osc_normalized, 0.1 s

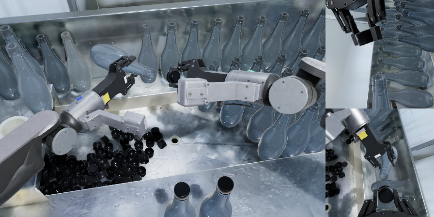R 537 -77 328, 68 61 -40, 60 -15 79, 29. L 637 16 285, 73 -68 -2, -11 -9 -99, 37. Camera 107 26 746, 63 -11 -77, -16 -99 0

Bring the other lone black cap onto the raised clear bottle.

[0.048, 0.051, -0.034, 0.084, -0.086, 0.006, 0.40, 0.001, 0.000, -0.002, 0.000, 0.000, 0.000, 1.00]
